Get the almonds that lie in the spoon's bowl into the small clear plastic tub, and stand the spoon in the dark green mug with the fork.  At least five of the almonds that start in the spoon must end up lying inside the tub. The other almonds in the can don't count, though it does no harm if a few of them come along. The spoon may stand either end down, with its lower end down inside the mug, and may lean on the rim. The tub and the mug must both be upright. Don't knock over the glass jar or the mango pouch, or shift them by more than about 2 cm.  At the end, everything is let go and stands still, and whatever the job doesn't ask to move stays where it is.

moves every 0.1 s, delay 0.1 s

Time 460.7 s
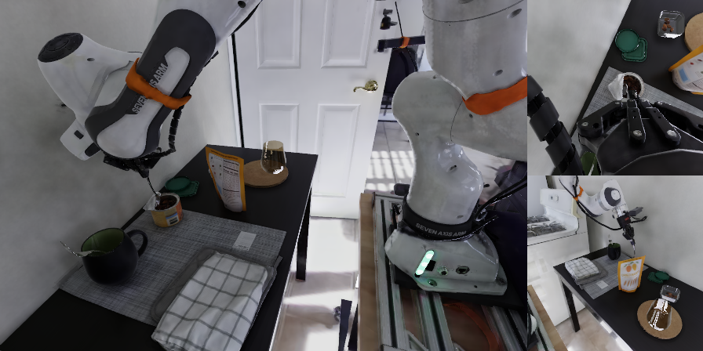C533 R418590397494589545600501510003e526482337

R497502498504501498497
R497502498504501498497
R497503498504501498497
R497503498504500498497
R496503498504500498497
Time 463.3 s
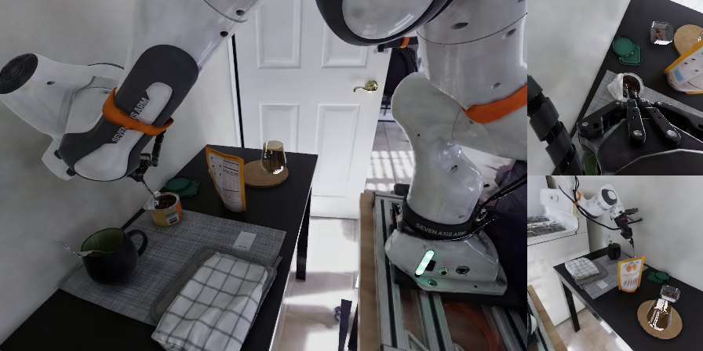C533 R416590394502583556600493506003e521489331

R501502499
R501502499
R501502499
R501502499
R501502499
R500502499
R500500499
R500498500
R501496501
R502493501
R504490502
R505487502
R506483502
R508480502
R512473501
R517466499
R530466496
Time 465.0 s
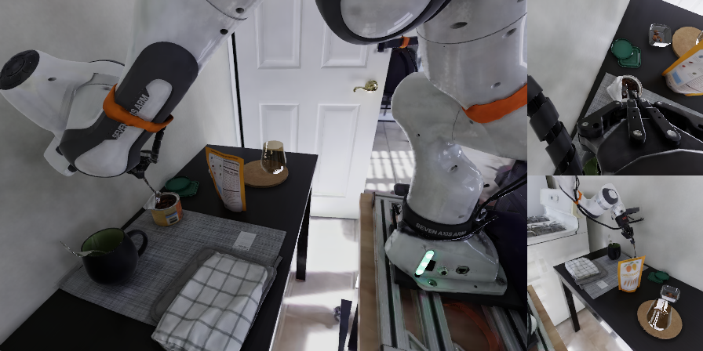C533 R416588396503583556600493504003e522488331

R539469493
R544475491
R543482491
R538487493
R532490494e532471517
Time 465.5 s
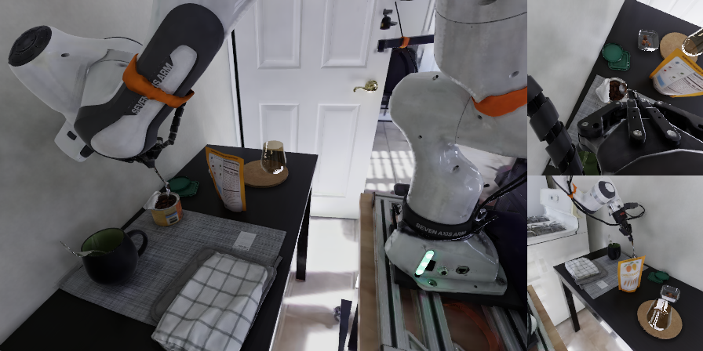C533 R426582396504583556599491505003e529481332

R526491495e528475517
R520491496499499503497
R517492494498499503497
R515492494499499503497
R515491495499499504497
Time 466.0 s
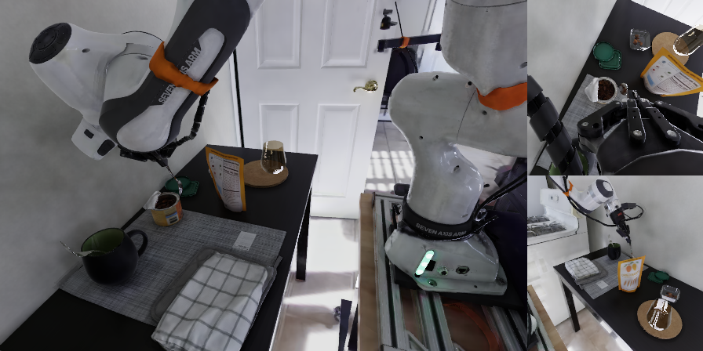C533 R433581396506583556599490505003e535476334

R514491496499499504497
R511491496499499504497
R508491495499499503497
R506491495499499503497
R504492496499499503497
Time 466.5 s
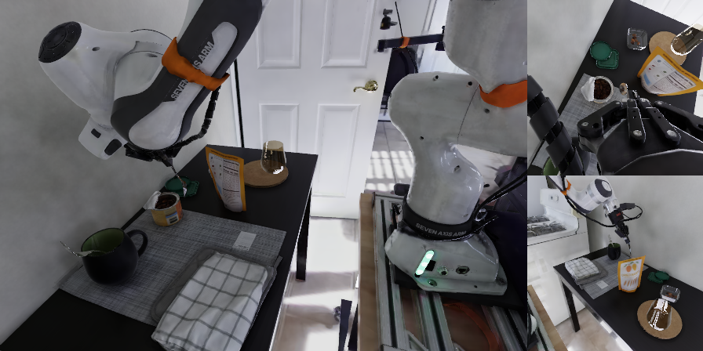C533 R436581396505583556599490505003e537474335

R504492496499499503497
R504492497499499503497
R504492496499499503497
R503494497
R502497498
